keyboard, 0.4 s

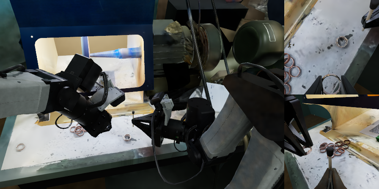R 18 461 380, -93 16 34, 36 20 91, 2. L -72 459 361, 37 86 35, 72 -3 -69, 22. Camera 564, 5 68 73, 100 -7 0

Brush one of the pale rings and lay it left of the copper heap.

R> a44 f17 s27 k4 q9 l1 x2 L> a38 r38 w6 k3 e11 x22
